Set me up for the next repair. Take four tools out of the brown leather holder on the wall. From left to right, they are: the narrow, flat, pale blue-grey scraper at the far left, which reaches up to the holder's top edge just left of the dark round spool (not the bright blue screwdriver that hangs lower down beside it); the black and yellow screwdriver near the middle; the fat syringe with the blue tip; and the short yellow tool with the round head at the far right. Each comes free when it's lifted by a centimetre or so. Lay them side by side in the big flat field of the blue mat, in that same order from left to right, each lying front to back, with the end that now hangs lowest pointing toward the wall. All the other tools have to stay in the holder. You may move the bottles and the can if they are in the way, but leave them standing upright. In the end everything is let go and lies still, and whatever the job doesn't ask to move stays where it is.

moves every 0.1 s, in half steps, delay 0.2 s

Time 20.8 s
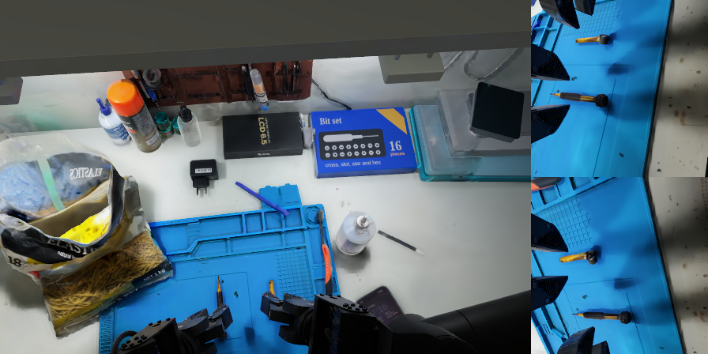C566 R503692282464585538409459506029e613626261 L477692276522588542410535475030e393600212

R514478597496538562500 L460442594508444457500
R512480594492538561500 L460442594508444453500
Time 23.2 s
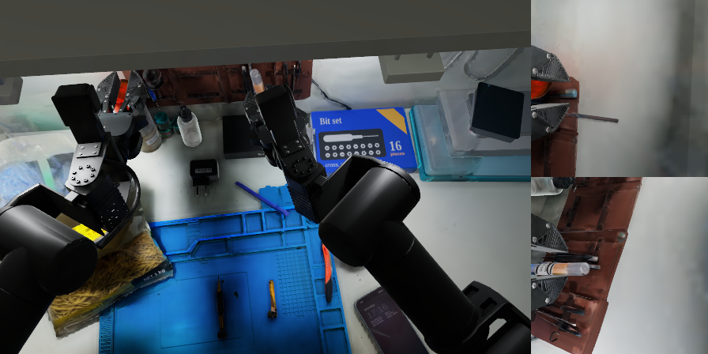C566 R498661364471538588592487536029e574646249 L441648364495525597600495506027e410627224

L504502499
L502502498
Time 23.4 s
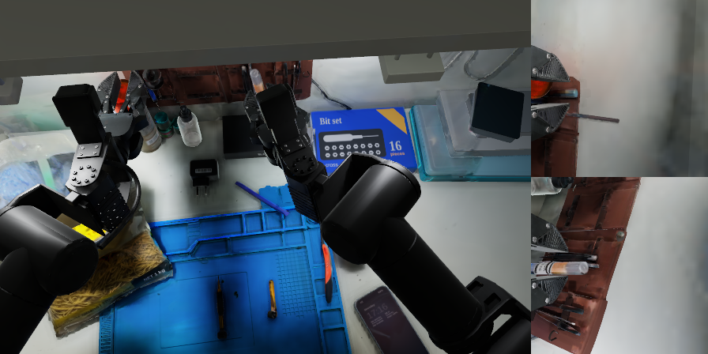C566 R499660365472538588592485536029e574645250 L441648364495525597600495506027e410627224

L502502498
hold
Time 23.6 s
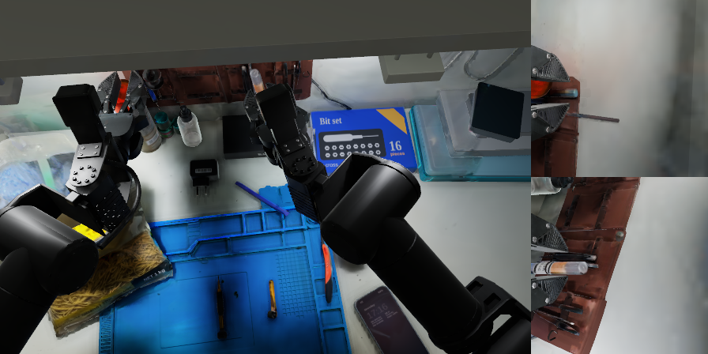C566 R498660365471538588592486536029e574645250 L441648364495525597600495506027e410627224

hold
hold
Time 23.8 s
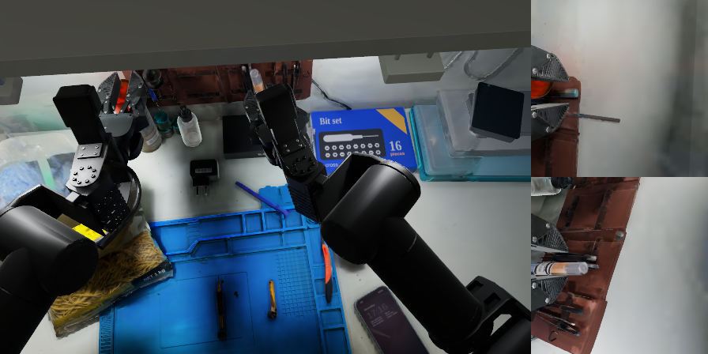C566 R498660365471538588592486536029e575645250 L441648364495525597600495506027e410627224

hold
hold
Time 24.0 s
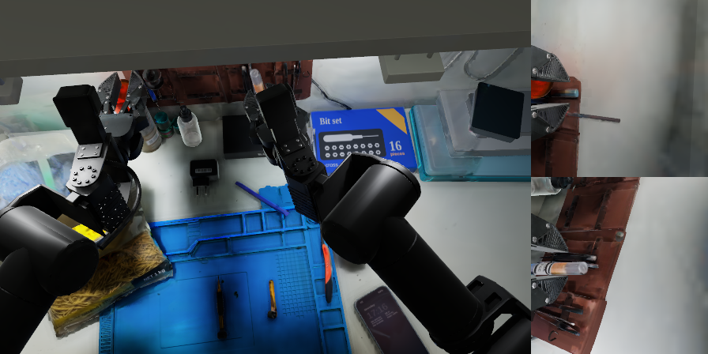C566 R498660365471538588592486536029e575645250 L441648364495525597600495506027e410627224

R496504512 L501504510
R493508521 L501506522
R490514531 L500508534
R487516535e507476543 L499510540
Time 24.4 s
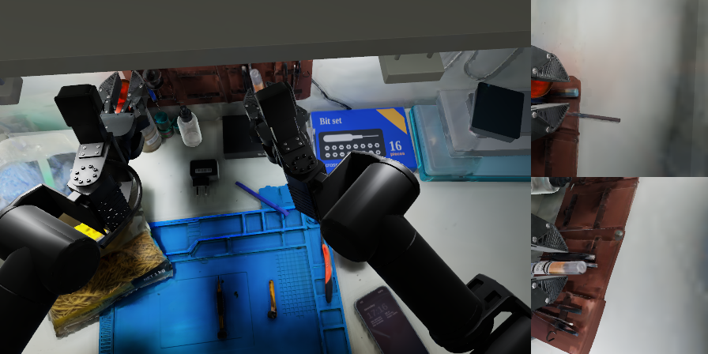C566 R498661367472538588592486536029e574644251 L442649366495525597600494506027e411628225

R490514531e512472546 L499508536
R496510530 L498506530
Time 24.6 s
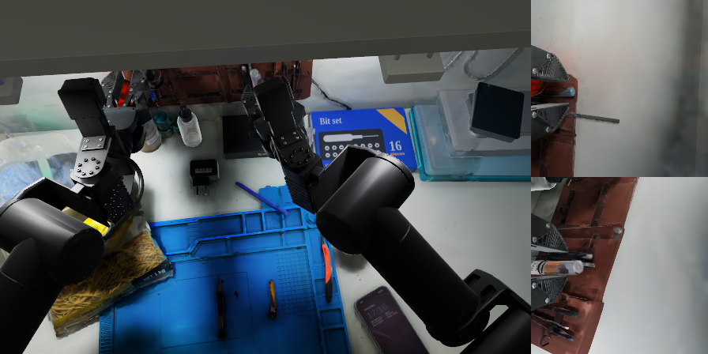C566 R496662370471538588592488536029e574642255 L441650370495525597600494506027e413629228

R496504516502500498471 L498502518500500500474
R496502503500500498471 L499500506500500500474
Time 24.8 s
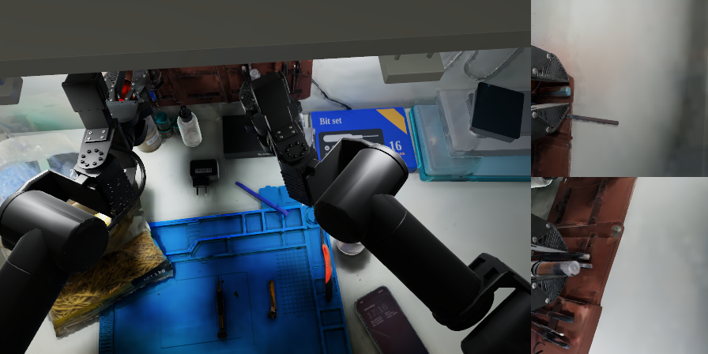C566 R496663373472538588592486536029e575641258 L441651372495525597600494506027e415630230

R498502500500500500481e518486520 L500500502500502500483
R500502500500500500483e523484523 L500500500500502500490
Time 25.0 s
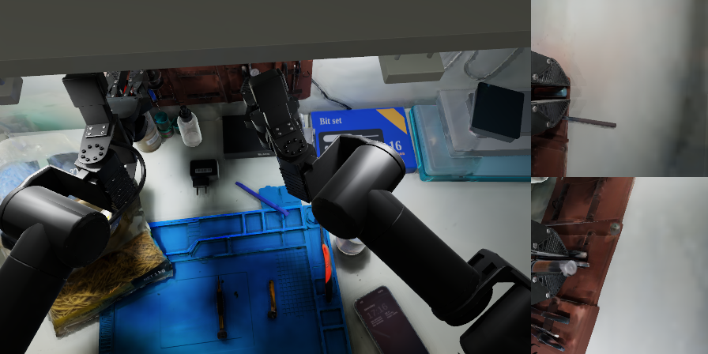C566 R496663374472537588592486535017e575639259 L441651373495525597600494506012e415630231

R498492500500498498483 L500490500498500500490
R496484499500498498483 L500478500498500500490
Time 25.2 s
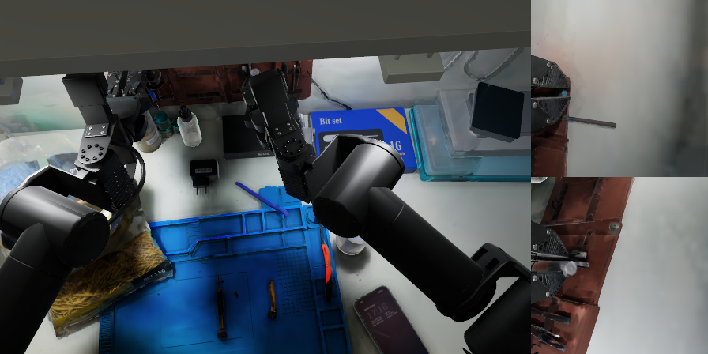C566 R496663374472537588592486536017e576638261 L441651373496525597600494506012e415629231

R497474494 L500462500502500500490
R495468489e520484519 L498452498506498501490
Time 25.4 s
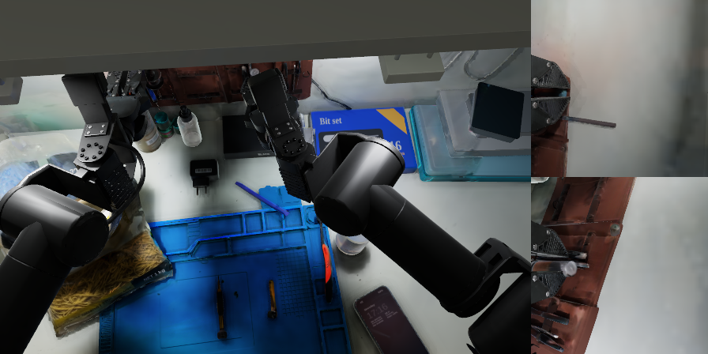C566 R496663374472538588592485536017e577638261 L441650373496526596600494506012e414629231

R502478486e526486517 L497438494510494501490
R506486483 L497428490514490502490
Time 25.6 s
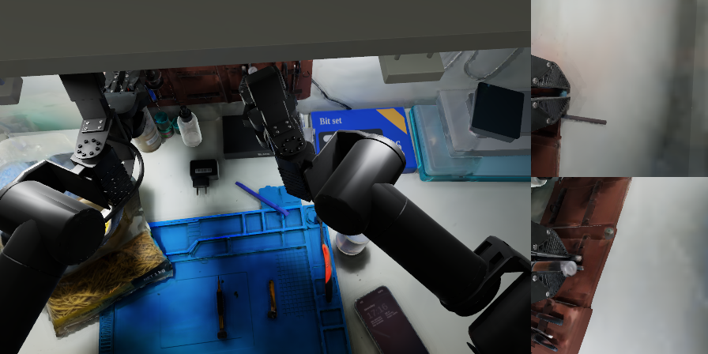C566 R495660372471538588592486536017e578637262 L441645373495525597600494507012e414628231

R504496486 L500426486514490500490
R503504494 L502430484514492500490
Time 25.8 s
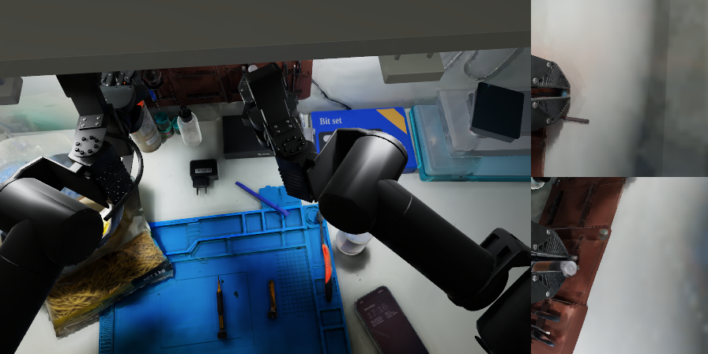C566 R495657371471537588592485536017e580637263 L441636371490519598599495511012e413628231

R502506498e516486516 L500446488512494502490e507510495
R502504498e518482518 L499464492508496501490e508510497
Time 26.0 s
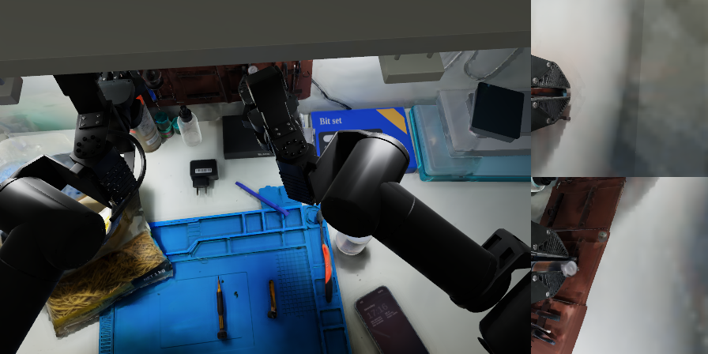C566 R495657370471537588592486536017e581636263 L441629370487514598599494514012e413628230

R506500503 L499486496
R506502501 L498494500
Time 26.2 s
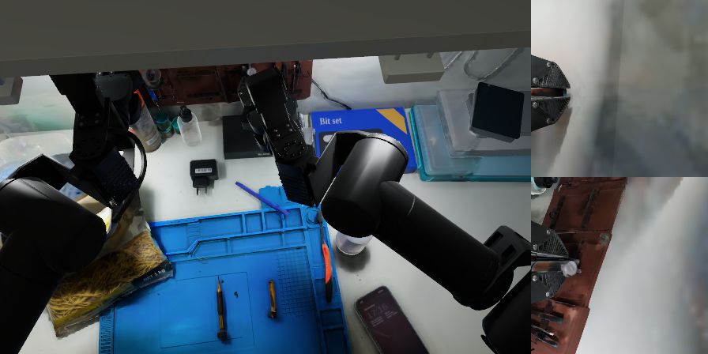C566 R495657370471537588592486537017e581636264 L441627369486512598599494515012e414629230

R504504501
hold
